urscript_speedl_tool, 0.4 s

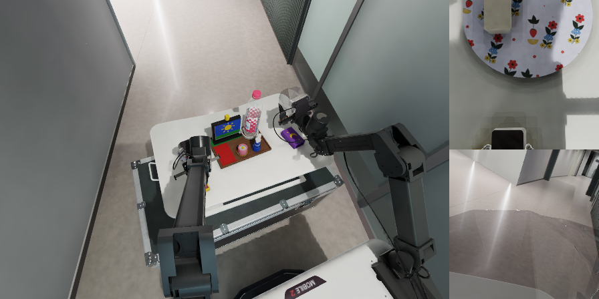R 273 584 645, -36 -4 93, 90 -28 34, 75. L -112 663 369, -25 85 47, 88 0 47, 17. Camera 709, 0 83 56, 100 0 0

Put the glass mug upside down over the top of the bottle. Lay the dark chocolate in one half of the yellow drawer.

speedl(in_tool([0.087, -0.009, 0.003, -0.05, 0.27, -0.49]), a=5) # right
rq_move(155) # right
speedl(in_tool([-0.036, -0.009, -0.023, 0.00, -0.12, 0.00]), a=5) # left
rq_move(255) # left
